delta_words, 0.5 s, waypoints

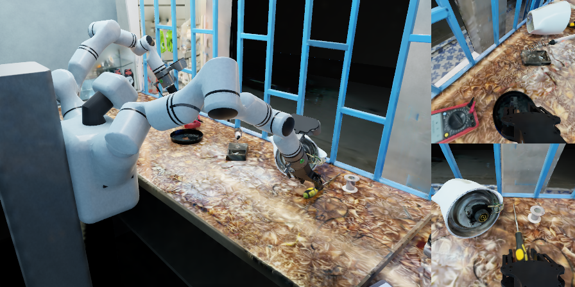R 288 508 903, 44 77 47, 73 0 -69, 46. L -124 442 1386, 50 86 -8, -16 0 -99, 38. Camera 559, 0 39 92, 100 0 0

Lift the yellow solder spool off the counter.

R right 61 up 30 away 11 tipaway 4 cw 11 tipright 5 open 10 L right 0 tipaway 0 open 1
